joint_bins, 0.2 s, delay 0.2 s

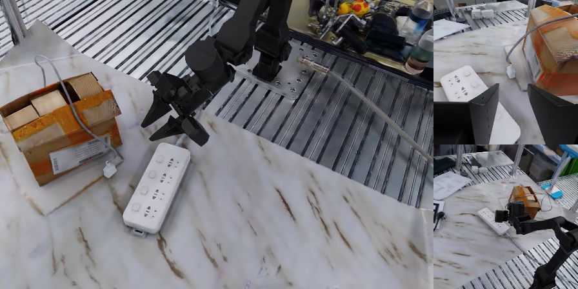R joints -6 91 37 21 19 11, 401 -101 111, 75 -41 -52, -47 -88 1, 35. Camera 762 200 690, -56 -23 -80, -49 87 9

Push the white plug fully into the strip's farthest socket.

124 152 137 143 124 125 106
